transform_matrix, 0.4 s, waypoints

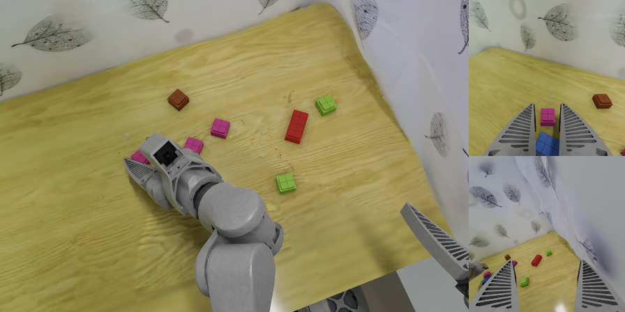R 291 -253 220, 92 1 -39, -13 -94 -32, 119. L 574 154 60, 69 39 -62, 49 -87 1, 47. Camera 234 78 831, 34 -11 -93, -30 -95 0
right matrix: 0.370 -0.128 0.920 0.291 -0.347 -0.938 0.009 -0.253 0.862 -0.322 -0.392 0.220; gripper: 0.119
left matrix: 0.534 0.494 0.687 0.574 0.309 -0.870 0.385 0.154 0.787 0.007 -0.617 0.060; gripper: 0.047

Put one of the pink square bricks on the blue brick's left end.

left matrix: 0.531 0.497 0.686 0.577 0.310 -0.868 0.389 0.156 0.788 0.006 -0.615 0.056
